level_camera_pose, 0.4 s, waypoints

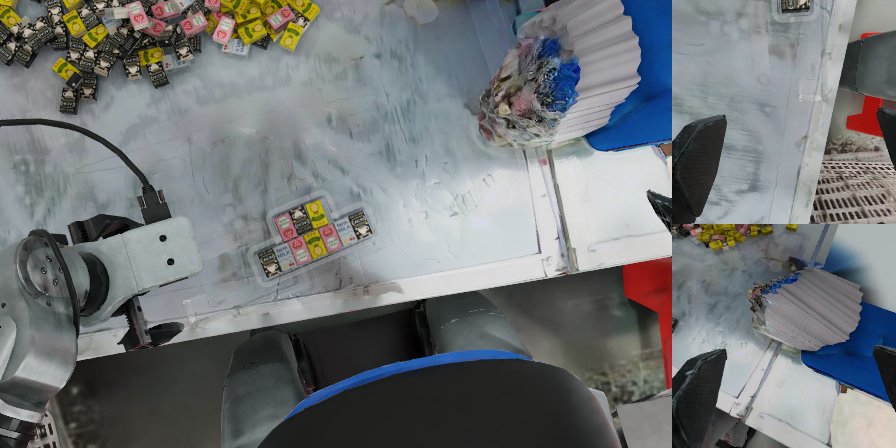R 285 617 140, -47 58 67, 82 0 57, 82. L -160 724 60, 34 94 9, 33 -3 -94, 81. Camera 834, 0 99 15, 100 0 0
R571654285453558567582500557082 L460681265534594509533497406081

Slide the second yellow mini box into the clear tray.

L447674261542590513533498406082
